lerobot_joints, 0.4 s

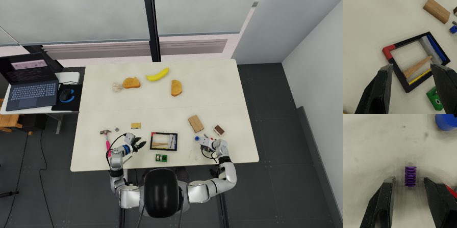R joints -18 -62 23 16 1 14 66, 233 -266 12, 11 33 -94, 93 -36 -2, 33. L joints -17 29 11 -24 -17 75 -55, 279 121 120, 49 -69 -53, -59 -71 38, 42. Camera 68 -35 1104, 35 -2 -94, -7 -100 0
{"right_j1.pos": -17.5, "right_j2.pos": -62.2, "right_j3.pos": 22.7, "right_j4.pos": 16.2, "right_j5.pos": 0.7, "right_j6.pos": 13.7, "right_j7.pos": 65.9, "right_grip.pos": 40, "left_j1.pos": -16.9, "left_j2.pos": 28.8, "left_j3.pos": 11.1, "left_j4.pos": -24.1, "left_j5.pos": -17.3, "left_j6.pos": 74.9, "left_j7.pos": -54.8, "left_grip.pos": 52}

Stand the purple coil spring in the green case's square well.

{"right_j1.pos": -17.6, "right_j2.pos": -62.0, "right_j3.pos": 22.8, "right_j4.pos": 16.0, "right_j5.pos": 0.2, "right_j6.pos": 13.9, "right_j7.pos": 65.7, "right_grip.pos": 0, "left_j1.pos": -16.9, "left_j2.pos": 28.8, "left_j3.pos": 11.1, "left_j4.pos": -24.1, "left_j5.pos": -17.3, "left_j6.pos": 74.9, "left_j7.pos": -54.8, "left_grip.pos": 53}
